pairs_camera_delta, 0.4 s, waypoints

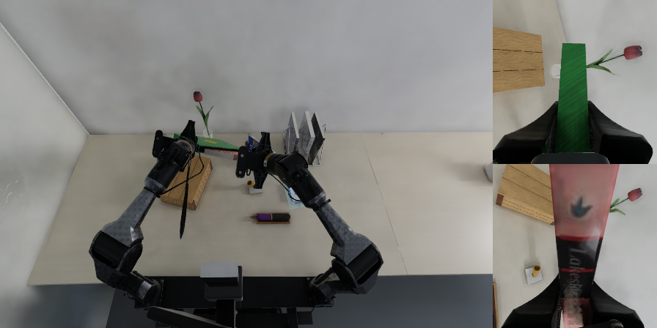R 15 -19 807, -41 -13 90, 14 -99 -8, 17. L -193 -72 873, -5 -22 97, 27 -94 -20, 26. Camera 1043, 1 -53 -85

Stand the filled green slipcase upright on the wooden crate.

R: position x=-12 y=-4 z=+9 rotation rx=+0.2 ry=-0.5 rz=-0.3 grip=-17 | L: position x=+0 y=+0 z=+0 rotation rx=-0.1 ry=+0.0 rz=+0.1 grip=-26
